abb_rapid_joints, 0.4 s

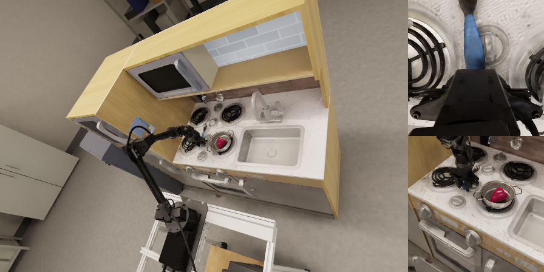R joints 15 33 14 5 34 7, 346 102 91, 12 7 -99, 8 -100 -6, 22. Camera -13 -501 791, 40 60 -69, 28 -80 -53
MoveAbsJ [15.4,33.1,13.7,4.7,34.5,7.4], vmax, fine, tool0;
g_MoveTo 21.8;

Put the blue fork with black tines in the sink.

MoveAbsJ [15.2,29.3,13.5,4.3,38.5,8.1], vmax, fine, tool0;
g_MoveTo 0.0;
